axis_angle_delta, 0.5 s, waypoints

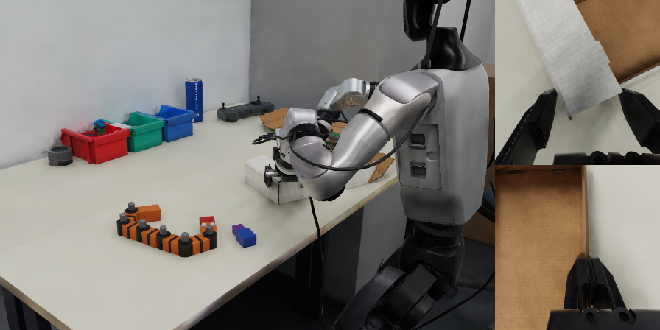R 347 -79 37, 23 58 -78, 92 -39 -2, 2. L 266 95 40, 40 -49 -77, -76 -66 2, 66. Camera -319 966 478, 58 -73 -35, -78 -62 0

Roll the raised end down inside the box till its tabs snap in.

right position: 0.0 0.0 0.0; rotation: 0.68 0.64 0.36 0.8; gripper: 0.0
left position: 0.3 -1.1 2.3; rotation: -0.83 0.54 0.13 21.6; gripper: 8.1
